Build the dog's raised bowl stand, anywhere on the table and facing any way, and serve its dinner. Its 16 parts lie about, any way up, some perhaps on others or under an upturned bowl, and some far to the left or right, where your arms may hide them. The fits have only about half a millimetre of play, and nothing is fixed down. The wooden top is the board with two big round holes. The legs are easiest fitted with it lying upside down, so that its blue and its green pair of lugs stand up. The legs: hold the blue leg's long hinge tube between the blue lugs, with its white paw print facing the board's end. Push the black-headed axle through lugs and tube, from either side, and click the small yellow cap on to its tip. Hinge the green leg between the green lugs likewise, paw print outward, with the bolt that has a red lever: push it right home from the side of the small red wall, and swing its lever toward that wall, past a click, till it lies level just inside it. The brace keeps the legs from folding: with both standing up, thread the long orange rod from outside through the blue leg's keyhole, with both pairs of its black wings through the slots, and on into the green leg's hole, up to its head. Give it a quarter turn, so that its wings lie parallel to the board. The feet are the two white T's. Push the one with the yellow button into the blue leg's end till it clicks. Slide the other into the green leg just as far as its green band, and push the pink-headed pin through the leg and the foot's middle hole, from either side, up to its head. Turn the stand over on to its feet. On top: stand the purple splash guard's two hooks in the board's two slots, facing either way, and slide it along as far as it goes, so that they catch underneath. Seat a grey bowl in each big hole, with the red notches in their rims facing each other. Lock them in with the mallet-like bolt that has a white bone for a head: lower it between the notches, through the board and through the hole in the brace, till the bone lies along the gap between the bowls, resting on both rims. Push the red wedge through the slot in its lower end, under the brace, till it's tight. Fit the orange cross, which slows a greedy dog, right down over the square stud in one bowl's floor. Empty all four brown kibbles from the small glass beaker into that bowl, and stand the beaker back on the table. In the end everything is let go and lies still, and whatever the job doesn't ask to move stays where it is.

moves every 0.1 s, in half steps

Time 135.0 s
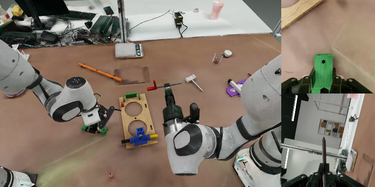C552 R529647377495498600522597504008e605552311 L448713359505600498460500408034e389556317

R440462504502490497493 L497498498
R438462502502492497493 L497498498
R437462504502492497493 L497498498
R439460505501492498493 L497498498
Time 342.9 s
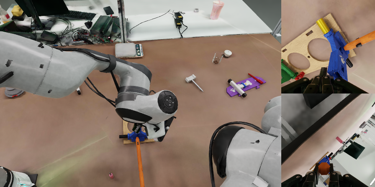C552 R504699261459531586428431491023e564593277 L497686353472591532451515414001e411565312

R488496511502506501490
R491500506
R496502502
R498504499
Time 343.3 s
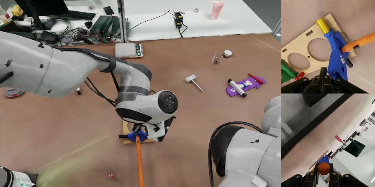C552 R503698263461531587429430493023e564594277 L497686353472591532451515414001e411565312

R500504500
R500504500
hold
hold
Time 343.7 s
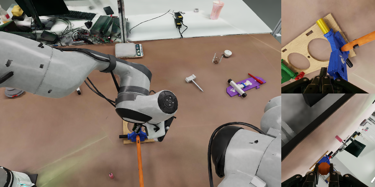C552 R503699263461531587429430493023e564594277 L497686353472591532451515414001e411565312

hold
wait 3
R500500500502500497490
R501500503
R501502506
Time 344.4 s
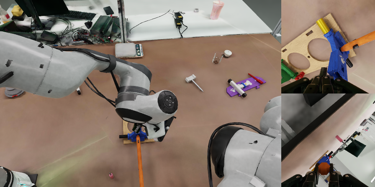C552 R503699263462530587428431492023e563594277 L497686353472591532451515414001e411565312

R500502507
R501502510
R499500512
R497500515
R499500516
R499500516
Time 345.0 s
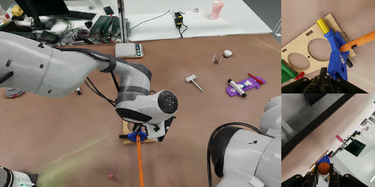C552 R503699264462530588428431492023e563595277 L497686353472591532451515414001e411565312

R500500514
R499500512
R501500510
R501500510
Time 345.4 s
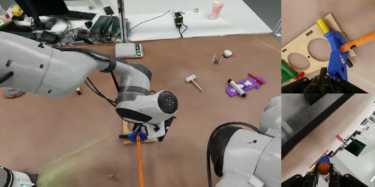C552 R503699264462530588428431493023e563595278 L497686353472591532451515414001e411565312

R502500508
R502500508
R502500504
hold
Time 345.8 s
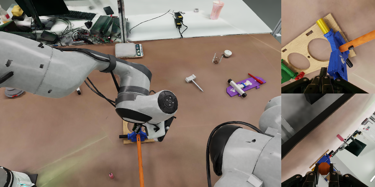C552 R503700265463530588427432492023e563595278 L497686353472591532451515414001e411565312

hold
R498496499
R498496499
R497496498
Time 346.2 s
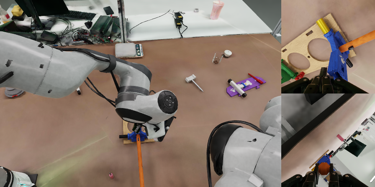C552 R503700265462530588427432492022e563594278 L497686353472591532451515414001e411565312

R497498498
hold
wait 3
R499500509 L498500503
R498500518 L497500505
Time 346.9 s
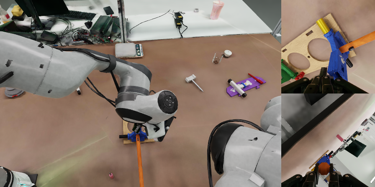C552 R503699266462530587427432492022e563593279 L497686353472591532451515414001e411565312

R497500527 L493500507
R495500533 L492500509
R496500536 L491500511
R495500537 L490498512
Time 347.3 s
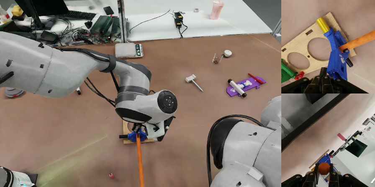C552 R503699270463531588427433493022e563592281 L496686354472590532451515414001e411565312

R494500527 L492498512
R493498524 L494496508
R493498522 L496496507
R493498522 L496496507
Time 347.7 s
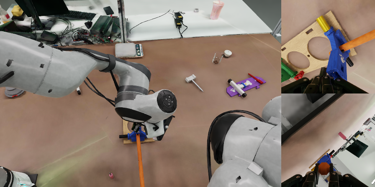C552 R503699272463532587426433493022e563590283 L496686354472590532451515414001e411565312

R491500528 L497496505
R489500531 L497496505
R488500536502500504490 L496498502
R489500531
